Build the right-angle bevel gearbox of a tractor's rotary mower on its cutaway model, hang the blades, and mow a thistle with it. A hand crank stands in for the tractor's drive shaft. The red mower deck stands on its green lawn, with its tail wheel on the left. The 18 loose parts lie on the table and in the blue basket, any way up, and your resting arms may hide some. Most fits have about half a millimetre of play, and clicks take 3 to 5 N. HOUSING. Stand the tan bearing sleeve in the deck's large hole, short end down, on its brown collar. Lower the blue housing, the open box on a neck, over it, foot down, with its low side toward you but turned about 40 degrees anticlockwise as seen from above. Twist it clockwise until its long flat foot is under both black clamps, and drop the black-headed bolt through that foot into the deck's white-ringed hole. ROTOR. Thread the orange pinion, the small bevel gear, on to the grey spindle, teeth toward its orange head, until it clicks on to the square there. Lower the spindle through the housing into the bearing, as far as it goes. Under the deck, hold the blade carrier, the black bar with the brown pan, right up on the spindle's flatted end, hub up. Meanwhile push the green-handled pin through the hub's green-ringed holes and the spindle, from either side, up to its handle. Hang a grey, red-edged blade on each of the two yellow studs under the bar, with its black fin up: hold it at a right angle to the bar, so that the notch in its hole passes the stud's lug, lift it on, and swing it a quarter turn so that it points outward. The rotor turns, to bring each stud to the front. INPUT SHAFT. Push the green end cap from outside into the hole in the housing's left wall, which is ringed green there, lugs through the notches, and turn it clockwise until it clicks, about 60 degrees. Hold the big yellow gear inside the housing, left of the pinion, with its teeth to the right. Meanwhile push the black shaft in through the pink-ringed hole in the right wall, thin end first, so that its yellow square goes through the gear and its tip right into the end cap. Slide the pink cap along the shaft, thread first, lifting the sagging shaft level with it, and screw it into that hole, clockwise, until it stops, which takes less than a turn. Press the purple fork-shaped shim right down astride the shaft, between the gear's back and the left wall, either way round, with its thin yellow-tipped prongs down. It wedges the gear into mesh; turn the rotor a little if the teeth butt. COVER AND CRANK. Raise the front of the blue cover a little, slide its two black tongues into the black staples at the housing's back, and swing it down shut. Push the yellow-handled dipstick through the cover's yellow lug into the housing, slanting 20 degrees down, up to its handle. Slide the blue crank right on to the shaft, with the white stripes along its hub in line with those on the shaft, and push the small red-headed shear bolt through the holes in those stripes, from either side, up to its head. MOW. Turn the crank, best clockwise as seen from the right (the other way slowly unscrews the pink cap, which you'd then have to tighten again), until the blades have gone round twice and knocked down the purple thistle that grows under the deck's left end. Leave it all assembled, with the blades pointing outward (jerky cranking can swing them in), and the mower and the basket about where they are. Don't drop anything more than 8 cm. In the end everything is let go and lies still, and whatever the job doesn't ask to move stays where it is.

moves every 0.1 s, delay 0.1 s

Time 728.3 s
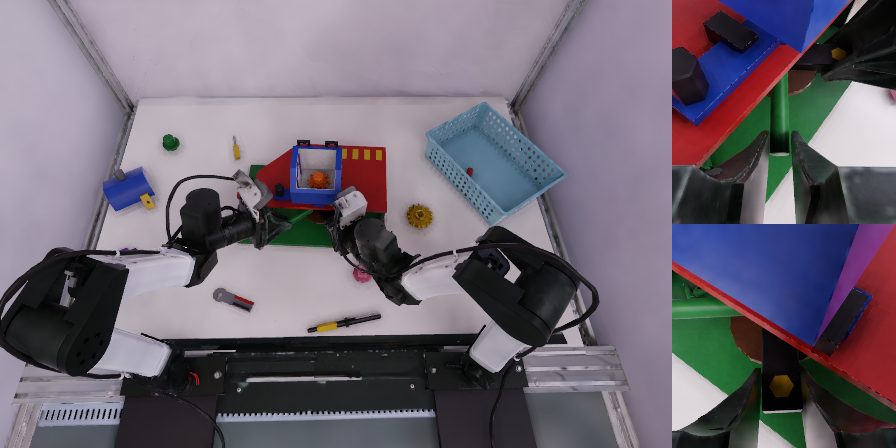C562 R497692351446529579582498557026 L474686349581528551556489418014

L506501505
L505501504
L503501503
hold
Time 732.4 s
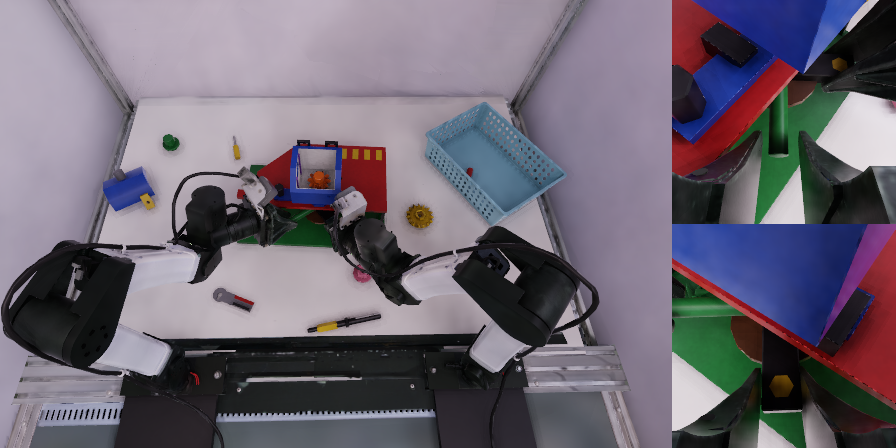C562 R497692351446528579582498557026 L476686350582528551555488418024

L489498490
L488496490500500500500
L488498490
L490502489
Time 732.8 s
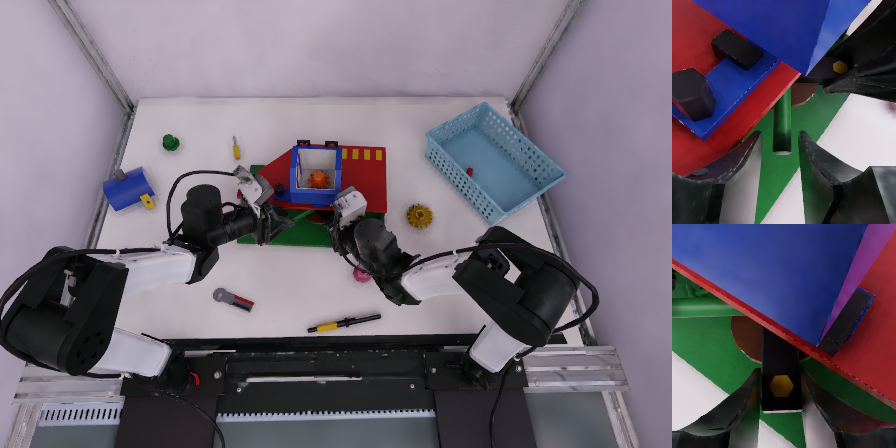C562 R497692351446528579582498557026 L474683350581526552556489418024

L492505490
L493507490498501501500
L493507490498501501500
L494507490
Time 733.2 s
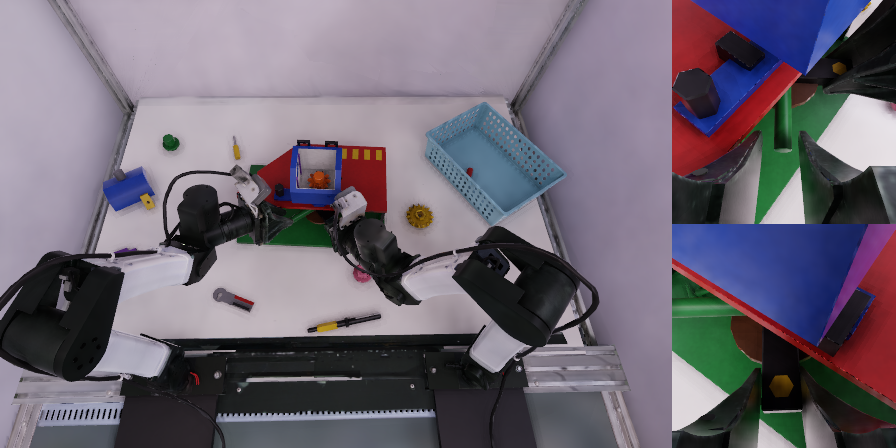C562 R497692351446528579582498557026 L474683349581526552556489418024

L494505491
L495503493
L497502496
L499502498
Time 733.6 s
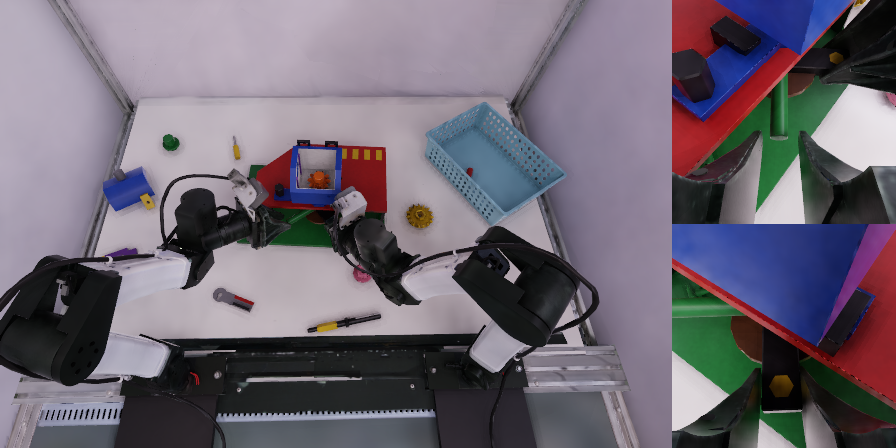C562 R497692351446528579582498557026 L472684348581526552556489418024

L500503498
L500503499
L500503499
L500501500
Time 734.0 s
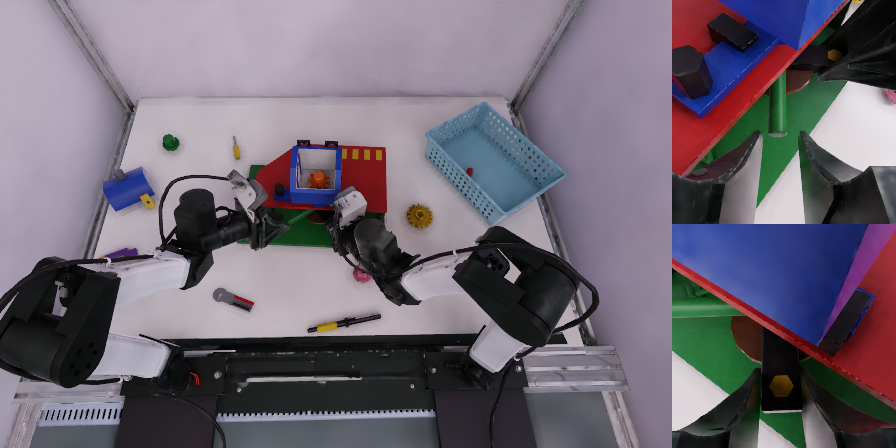C562 R497692351446528579582498557026 L472684347582527551555488418024

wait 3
L489493495499500500500
L478487489499499499500
L472473488500498495500
L475463489502498492500
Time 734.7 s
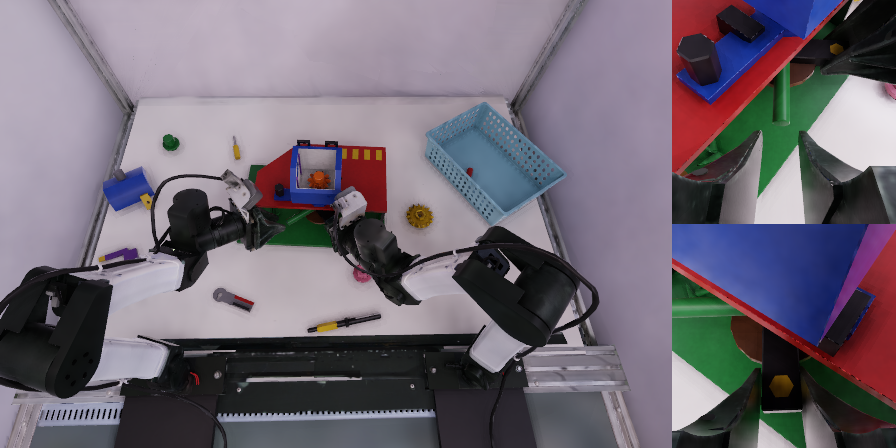C562 R497692351446528579582498557026 L467681346580526554558488419024

L482462490502499491500
L482466493502499490500
L479468497502499488500
L478470501503498488500
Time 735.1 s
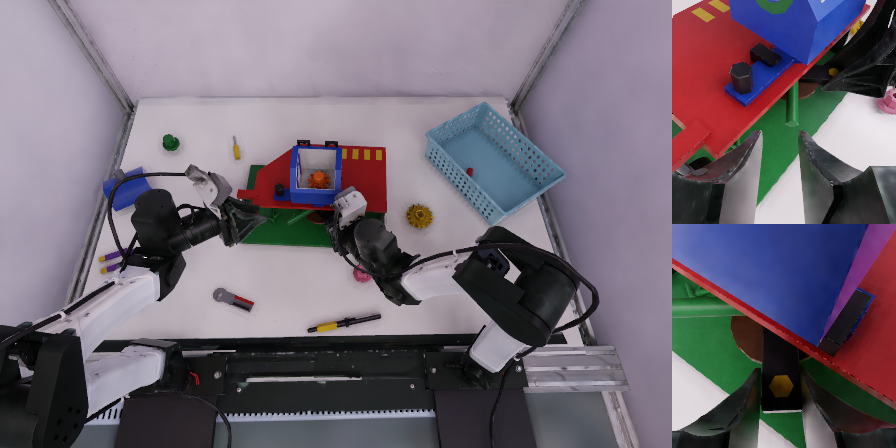C562 R497692351446528579582498557026 L459668345580515558559490420024

L476469502505499488500
L474465502509499488500
L475465502510499489500
R498501499500505500490 L472464498512500491500
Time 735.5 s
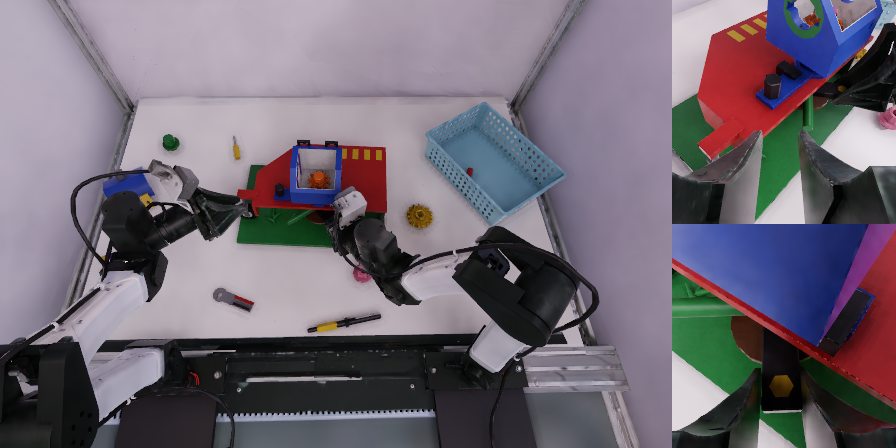C562 R497692351446528579582498557026 L449661347578503563563488423024

R496503497499511499490 L472463495513500493500
R497503498499511499490 L478471494511501495500
R496503498499514500490 L479474491510501497500
R495503498499516500490 L480476487509502498500
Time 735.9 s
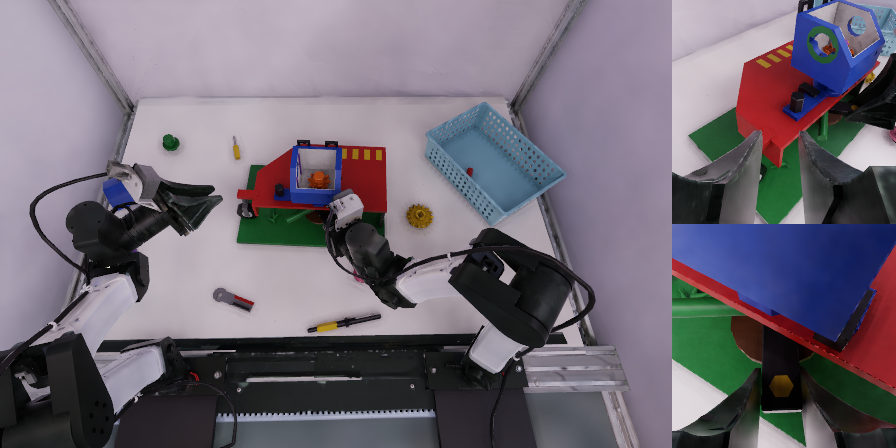C562 R496691350454528584587498549026 L441652346577492564563493423024

R494502497499520500490 L477480487508500500500
R494502497499522500490 L478482486507499501500
R494502498499522500490 L489488489505501501500
R494502498499522500490 L496492493
